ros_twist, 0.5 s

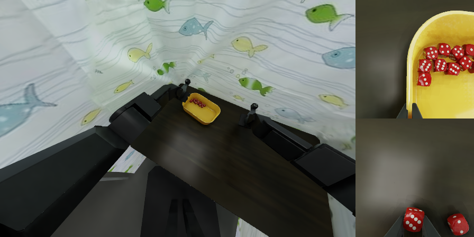R 512 -391 34, 41 -15 -90, -35 -94 0, 16. L 696 -43 51, 32 -49 -81, -67 -72 18, 3. Base. Camera 217 24 598, 50 -1 -87, 0 -100 0

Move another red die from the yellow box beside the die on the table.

right_twist: {linear: {x: -0.007, y: 0.000, z: -0.029}, angular: {x: 0.01, y: 0.02, z: -0.01}}
right_gripper: {position: 0.000}
left_twist: {linear: {x: 0.000, y: 0.000, z: 0.000}, angular: {x: 0.00, y: 0.00, z: 0.00}}
left_gripper: {position: 0.000}
cmd_vel: {linear: {x: 0.000, y: 0.000}, angular: {z: 0.000}}
